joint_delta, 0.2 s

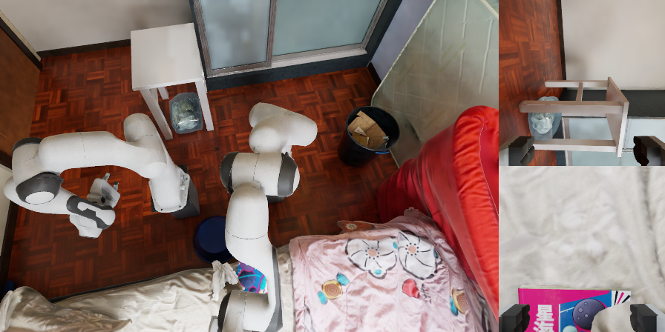R joints 146 47 13 -86 -11 124 52, -631 18 82, 12 -5 -99, 41 91 0, 77. L joints 105 61 2 -122 -57 93 138, 85 546 -70, 95 -31 -5, 5 -2 100, 77. Camera -542 -30 1188, 42 -7 -90, -18 -98 0

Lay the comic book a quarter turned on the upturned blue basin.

R505541491502479596523501 L500500500500500500500501
